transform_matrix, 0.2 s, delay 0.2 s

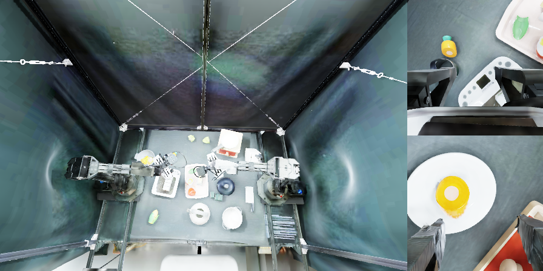R 118 -81 115, 25 6 -97, 88 39 25, 44. L 109 198 124, 42 -30 -86, -78 -60 -17, 51. Camera -218 7 1238, 44 -1 -90, 2 -100 2
right matrix: -0.395 0.884 0.252 0.118 0.917 0.394 0.056 -0.081 -0.050 0.253 -0.966 0.115; gripper: 0.044
left matrix: 0.458 -0.785 0.418 0.109 -0.744 -0.595 -0.302 0.198 0.486 -0.173 -0.857 0.124; gripper: 0.051

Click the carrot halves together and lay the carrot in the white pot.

right matrix: -0.417 0.862 0.290 0.120 0.908 0.411 0.084 -0.132 -0.046 0.298 -0.953 0.075; gripper: 0.045
left matrix: 0.612 -0.716 0.336 0.162 -0.727 -0.676 -0.117 0.191 0.311 -0.172 -0.935 0.124
